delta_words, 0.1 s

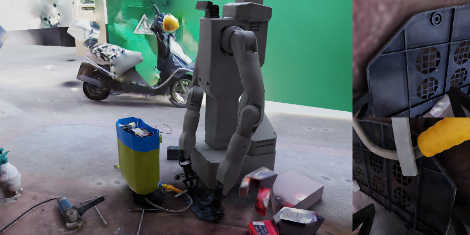R 110 1136 1764, 26 81 -52, -33 59 74, 89. L 211 1143 1512, -16 93 32, -28 -35 89, 90. Camera 1176, 0 34 94, 100 0 0

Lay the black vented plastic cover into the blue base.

R right 7 up 13 near 24 tipnear 3 tipright 1 close 1 L left 10 up 4 away 13 tipaway 2 tipleft 1 close 1
